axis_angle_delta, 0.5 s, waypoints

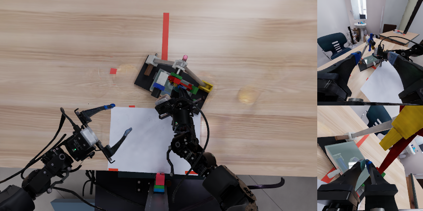R 368 -36 85, 91 11 -40, 35 -73 58, 0. L 252 119 263, 62 -79 -5, -79 -62 -2, 69. Camera 222 20 1209, 7 0 -100, 4 -100 0

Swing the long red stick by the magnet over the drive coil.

right position: -1.9 -4.4 2.0; rotation: -0.35 0.54 -0.77 0.9
left position: 0.0 0.0 0.0; gripper: 7.0
